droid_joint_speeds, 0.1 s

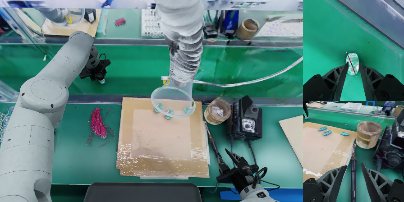R joints -152 -99 128 -130 0 7 50, 186 -284 80, 76 23 -61, 29 -96 0, 37. L joints 19 -74 28 -23 6 -42 -48, 540 248 -12, 0 -1 -100, -56 83 -1, 26. Camera 110 -11 840, 35 1 -94, 2 -100 0

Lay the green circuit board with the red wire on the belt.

[0.00, 0.00, 0.00, 0.00, 0.00, 0.00, 0.00, 0.54, 0.02, -0.05, 0.00, 0.10, 0.00, -0.03, 0.00, 0.77]
